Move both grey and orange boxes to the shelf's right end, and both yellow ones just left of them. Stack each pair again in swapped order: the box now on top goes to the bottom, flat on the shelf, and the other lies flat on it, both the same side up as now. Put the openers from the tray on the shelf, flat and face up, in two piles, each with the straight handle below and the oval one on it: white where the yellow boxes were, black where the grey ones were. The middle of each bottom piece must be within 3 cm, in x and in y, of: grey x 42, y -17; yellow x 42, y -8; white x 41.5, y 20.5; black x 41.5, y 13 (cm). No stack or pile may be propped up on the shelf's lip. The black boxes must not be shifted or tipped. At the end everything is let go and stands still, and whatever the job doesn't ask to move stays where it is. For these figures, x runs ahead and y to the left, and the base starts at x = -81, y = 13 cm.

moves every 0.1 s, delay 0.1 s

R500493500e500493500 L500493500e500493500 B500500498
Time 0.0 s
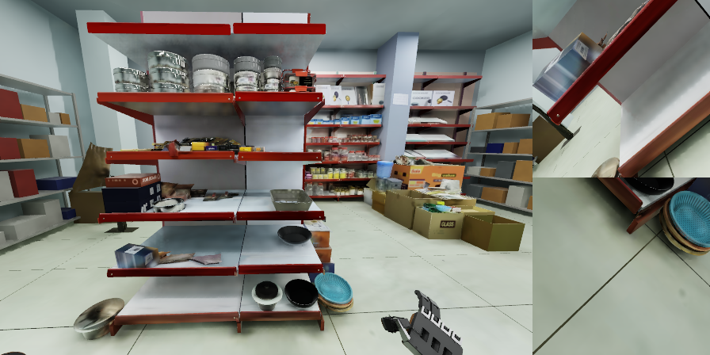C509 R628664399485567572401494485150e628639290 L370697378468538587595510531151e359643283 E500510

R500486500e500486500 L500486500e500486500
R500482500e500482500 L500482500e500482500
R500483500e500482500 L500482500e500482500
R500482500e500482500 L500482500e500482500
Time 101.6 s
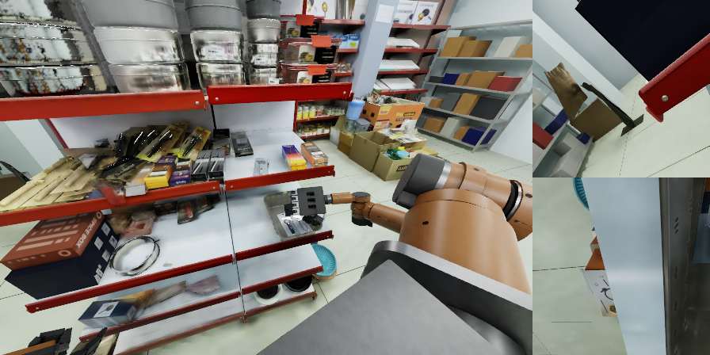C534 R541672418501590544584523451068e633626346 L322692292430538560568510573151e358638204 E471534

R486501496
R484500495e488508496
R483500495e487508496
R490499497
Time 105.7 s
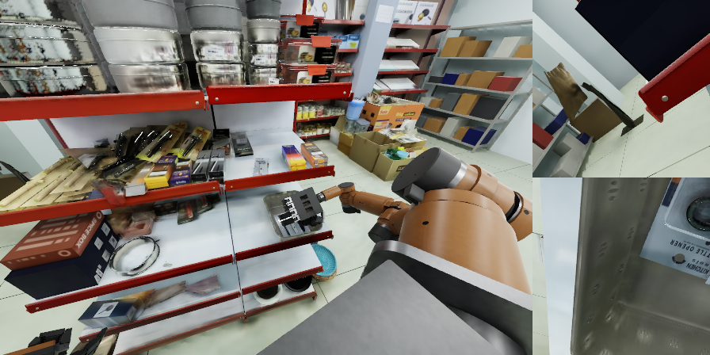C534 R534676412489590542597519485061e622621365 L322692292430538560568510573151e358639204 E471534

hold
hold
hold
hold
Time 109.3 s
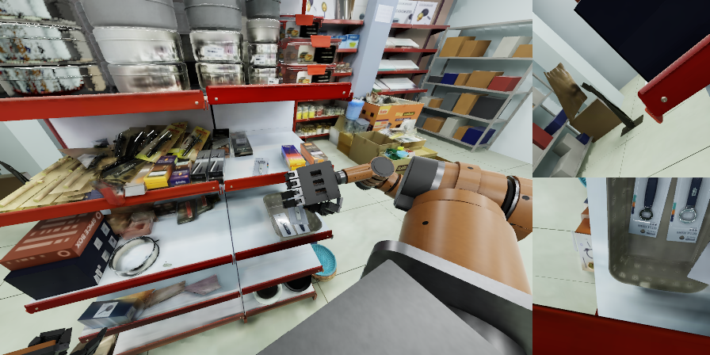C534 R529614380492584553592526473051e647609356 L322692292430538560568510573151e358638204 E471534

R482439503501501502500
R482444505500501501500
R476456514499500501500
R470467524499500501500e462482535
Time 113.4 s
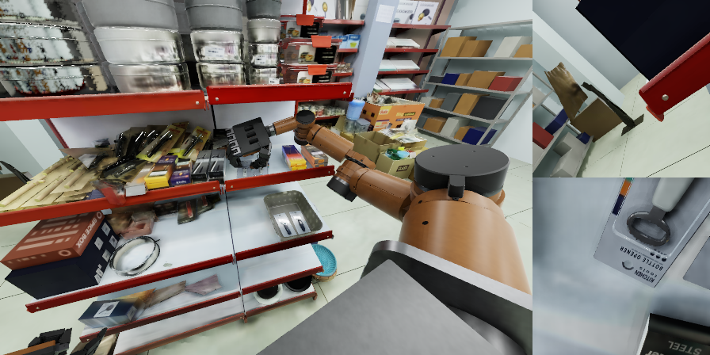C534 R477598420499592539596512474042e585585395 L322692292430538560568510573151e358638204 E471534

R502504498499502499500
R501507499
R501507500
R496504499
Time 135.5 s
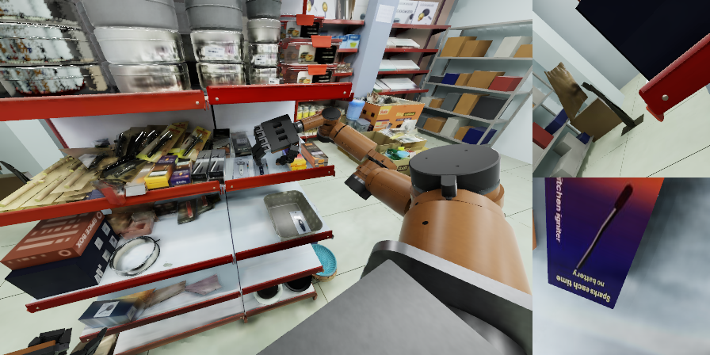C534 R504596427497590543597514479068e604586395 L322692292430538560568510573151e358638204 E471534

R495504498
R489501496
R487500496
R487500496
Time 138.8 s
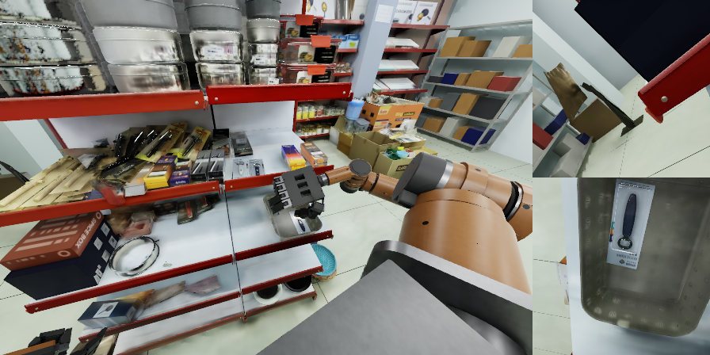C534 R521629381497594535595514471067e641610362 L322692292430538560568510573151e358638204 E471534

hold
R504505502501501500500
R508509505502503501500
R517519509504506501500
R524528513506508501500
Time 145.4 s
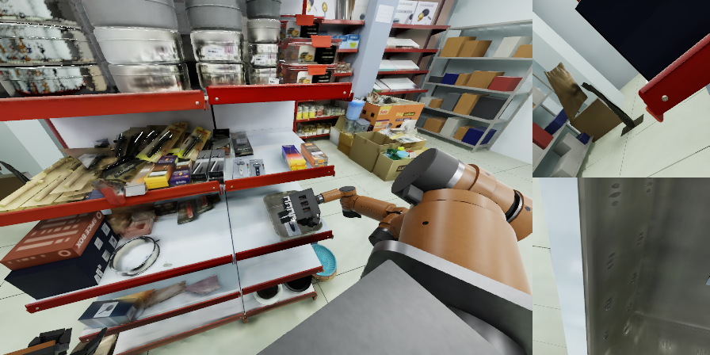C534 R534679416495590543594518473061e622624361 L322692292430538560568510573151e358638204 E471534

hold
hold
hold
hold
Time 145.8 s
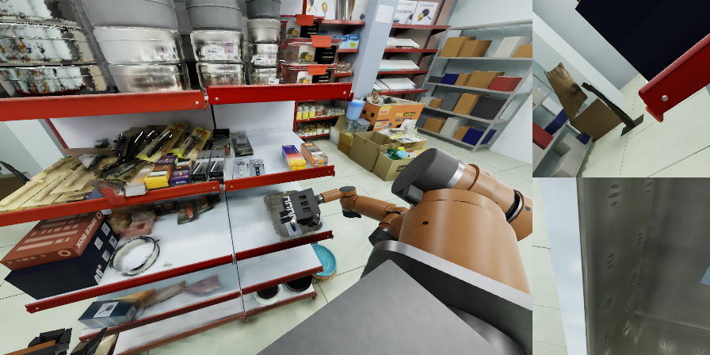C534 R534679416495590543594518473051e622624361 L322692292430538560568510573151e358638204 E471534

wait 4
R500496500
R500492500
R500490500
R500490500
R500495500
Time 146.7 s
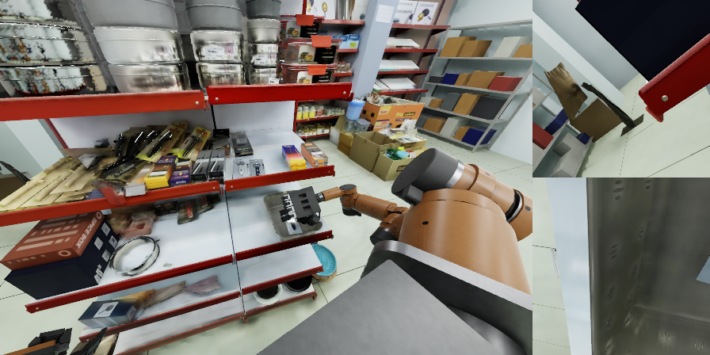C534 R533676416495590543594518473052e623624361 L322692292430538560568510573151e358638204 E471534

hold
hold
hold
R500495499499501501500
R499490497498502502500
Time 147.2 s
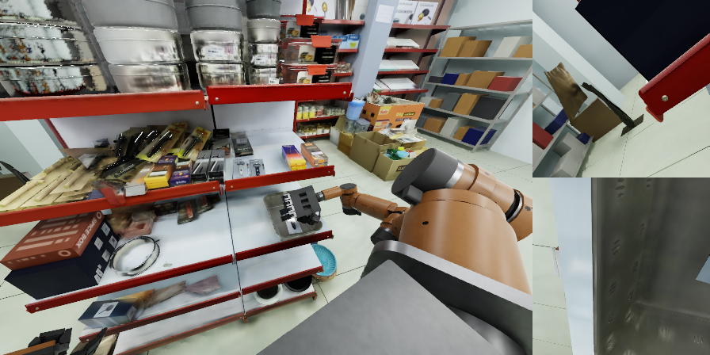C534 R533674416495590543594518472052e624623360 L322692292430538560568510573151e358638204 E471534

R499480494496505504500
R499471492494508505500
R499471490494507505500
R499474488495506505500
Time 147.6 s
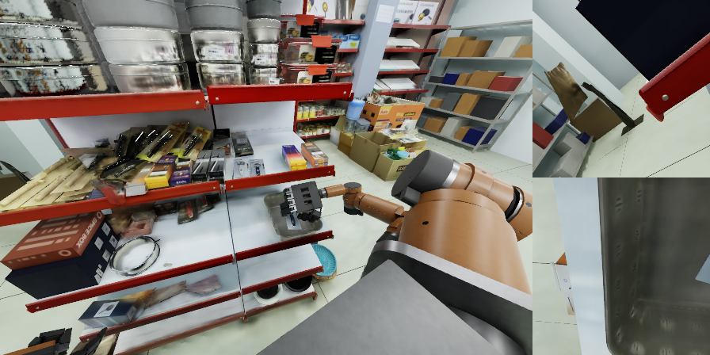C534 R533666414493593537591521464051e627624356 L322692292430538560568510573151e358638204 E471534

R502482479499503503500
R504489471503500500500
R507492460506499498500
R509493452508498497500
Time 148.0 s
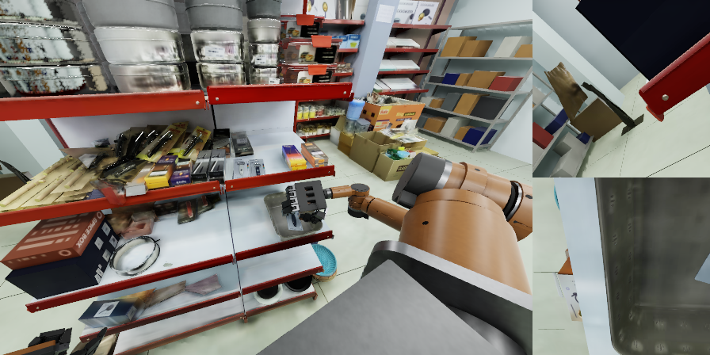C534 R534657403492592537588524460051e634625345 L322692292430538560568510573151e358638204 E471534

R507488454507497497500
R504481459506497498500
R498468473506497499500
R494457485505497499500
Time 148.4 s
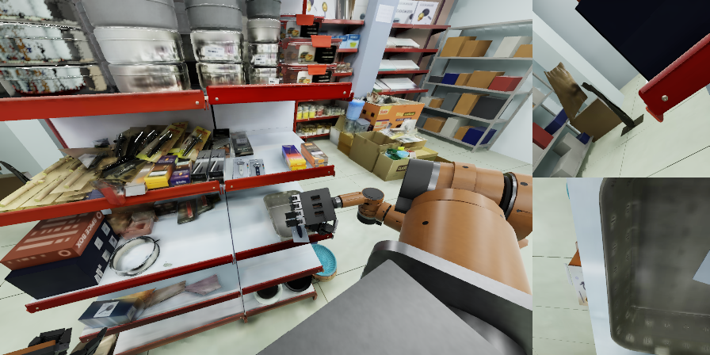C534 R536650385493588547591525466051e643622334 L322692292430538560568510573151e358638204 E471534

R490446492506497499500
R488438495506497499500
R487434496506497500500
R486434496506498500500
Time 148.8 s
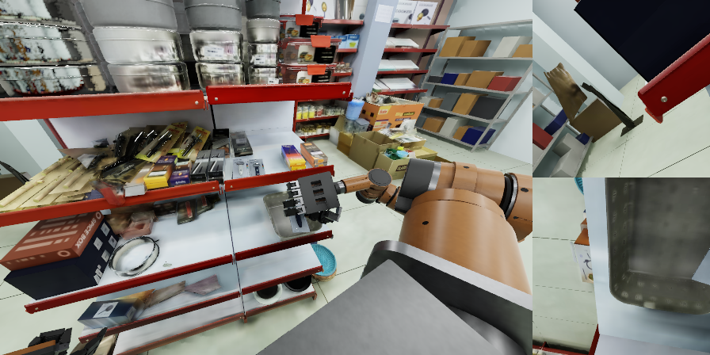C534 R531626381492585552592526471051e647614346 L322692292430538560568510573151e358638204 E471534

R484434499504499501500
R483434501
R482440504500500501500
R482447508499501502500e481461543
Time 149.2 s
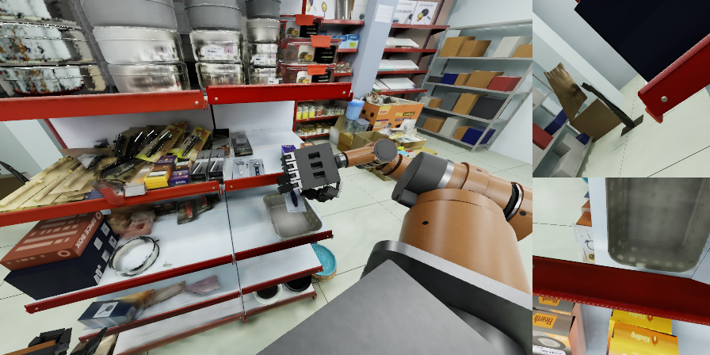C534 R524598380491584553592527472051e645598370 L322692292430538560568510573151e358638204 E471534

R478461521499501501500e472476535
R474472532499500500500
R473487541498499500500
R472500547497498500500
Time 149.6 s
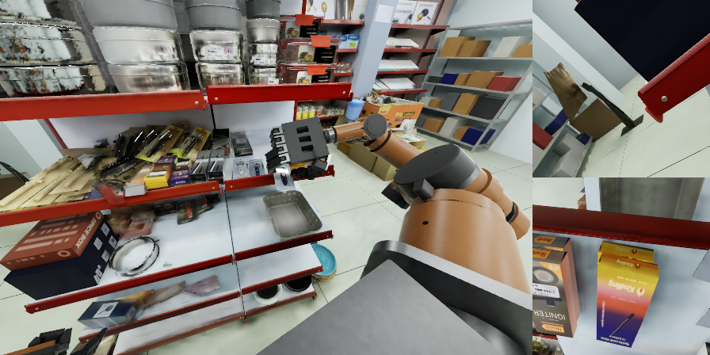C534 R516585388491586551592527471052e635588384 L322692292430538560568510573151e358638204 E471534

R470506550496498499500
R468507553496498499500
R470506550496498499500
R472506546496498499500
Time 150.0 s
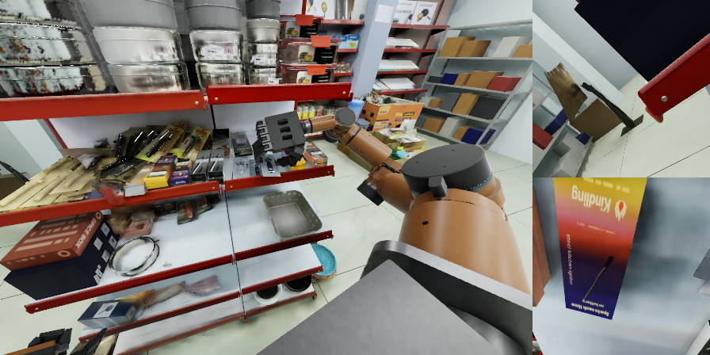C534 R502587413491588546593524473052e614590392 L322692292430538560568510573151e358638204 E471534

R477506534497499498500
R482507523498500497500
R487513511500500495500
R490517502500500493500
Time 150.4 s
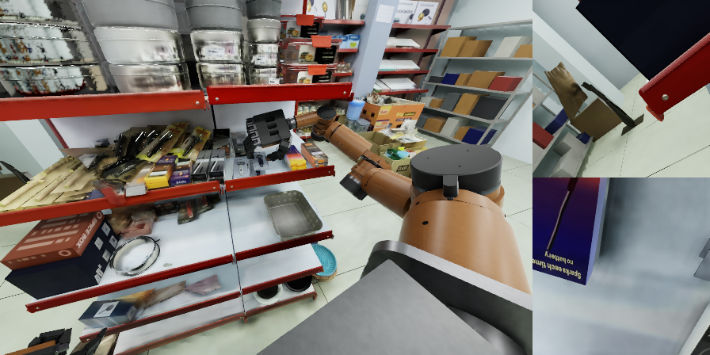C534 R494590426493590543594520473052e600587395 L322692292430538560568510573151e358638204 E471534

R495515500500499495500
R498510499
R500505499
hold
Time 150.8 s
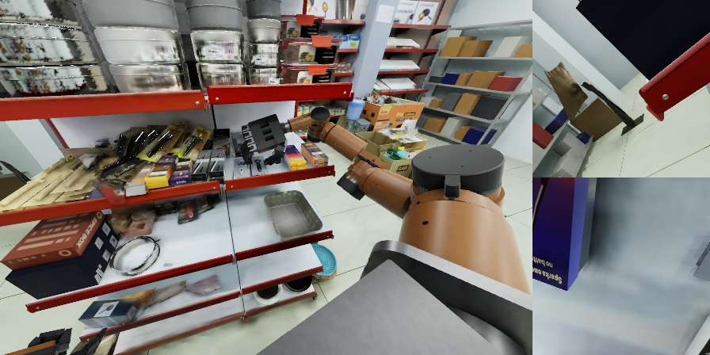C534 R491596426499590543596514474052e596586395 L322692292430538560568510573151e358638204 E471534

R500500500500500500517
R500500500500500500517
R500500500500500500505
hold
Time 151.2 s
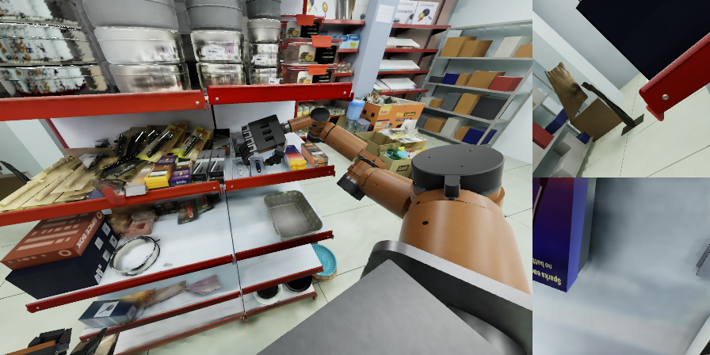C534 R491596426499590543596514474069e596586395 L322692292430538560568510573151e358638204 E471534

hold
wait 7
R500495499500500501500
R501490499500501502500
R505488490500501503500
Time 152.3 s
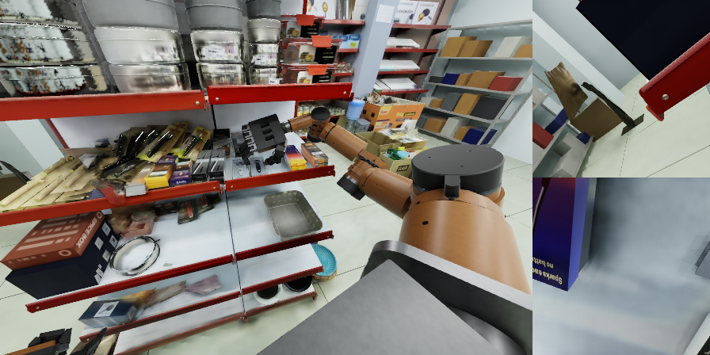C534 R491595426498590543595515474068e597586395 L322692292430538560568510573151e358638204 E471534

R508489481501501503500
R513489470501502503500
R517488461501502504500
R521488453503502504523
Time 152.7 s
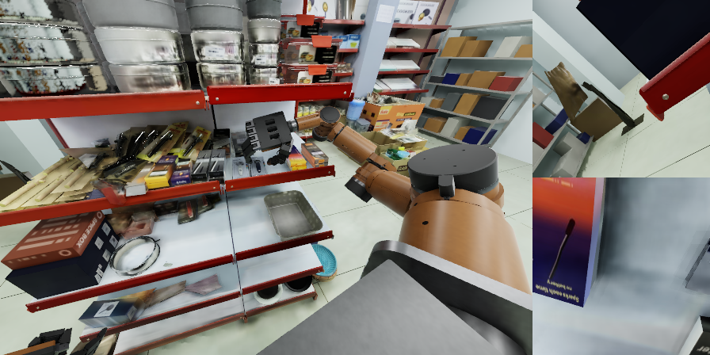C534 R495590418495590543594519472068e604588394 L322692292430538560568510573151e358638204 E471534

R523488447503503504523
R523489445503502504507
R523491446503500503500
R520494455
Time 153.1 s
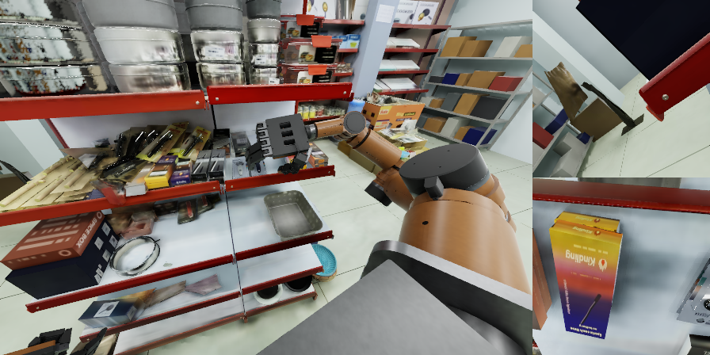C534 R505584392490588547591527469091e623588389 L322692292430538560568510573151e358638204 E471534

R516495463502500501500
R511497476
R507499486
R503499494
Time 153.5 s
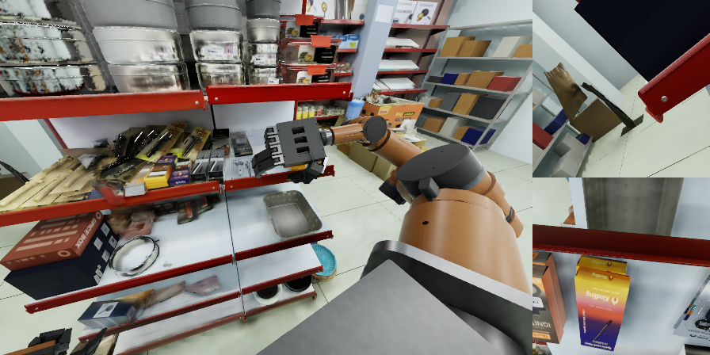C534 R511582379489587548591529470091e632584387 L322692292430538560568510573151e358638204 E471534

hold
hold
hold
hold
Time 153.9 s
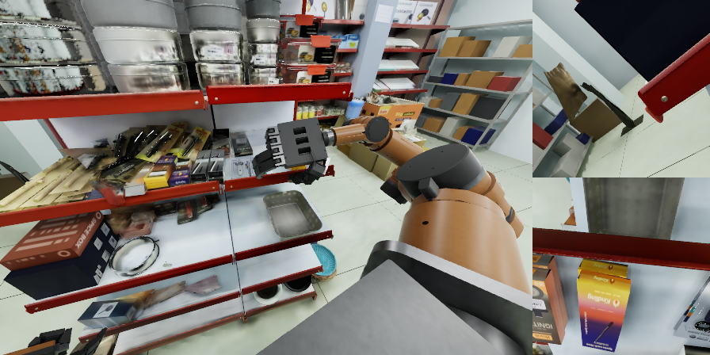C534 R511582378489587549591529470091e633584387 L322692292430538560568510573151e358638204 E471534

hold
hold
hold
hold
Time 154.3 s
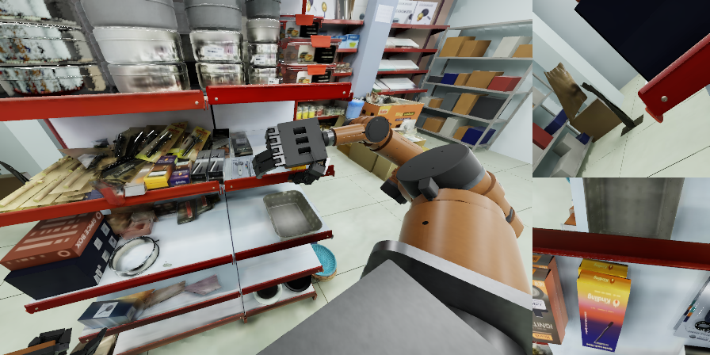C534 R511582378489587549591529470091e633584387 L322692292430538560568510573151e358638204 E471534

hold
hold
hold
hold
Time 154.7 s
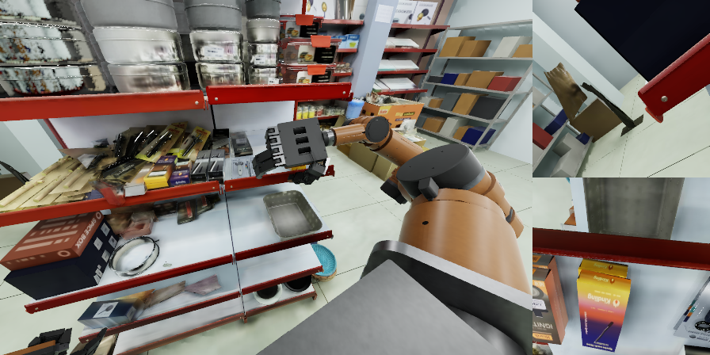C534 R511582378489587549591529470091e633584387 L322692292430538560568510573151e358638204 E471534

hold
hold
hold
hold
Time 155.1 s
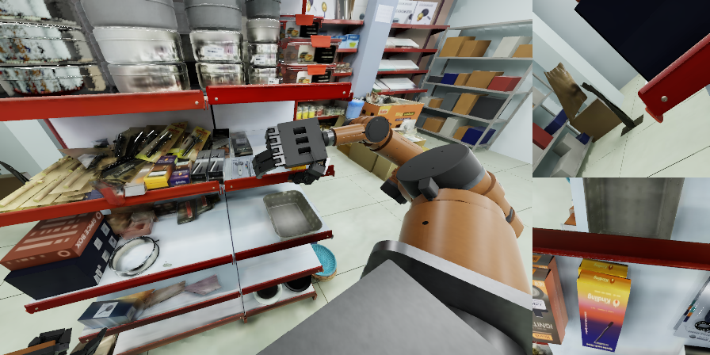C534 R511582378489587549591529470091e633584387 L322692292430538560568510573151e358638204 E471534

done
